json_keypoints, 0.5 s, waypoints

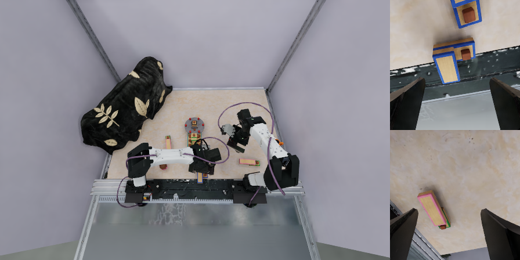R 217 -258 123, 5 23 -97, 93 -36 -3, 83. L 71 -41 78, 12 -11 -99, -16 -98 9, 83. Camera -150 -21 979, 48 2 -88, 1 -100 -2
{"right": {"points": [211.0, -285.3, 239.2, 169.4, -238.8, 124.4, 265.5, -276.5, 120.8]}, "left": {"points": [57.0, -27.8, 196.3, 62.6, -91.9, 82.7, 79.1, 9.3, 73.0]}}

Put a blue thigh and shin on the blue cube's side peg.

{"right": {"points": [208.5, -289.6, 249.1, 168.9, -247.6, 131.7, 265.4, -286.5, 131.4]}, "left": {"points": [74.1, -39.5, 180.0, 65.9, -93.4, 61.1, 66.3, 10.6, 59.5]}}
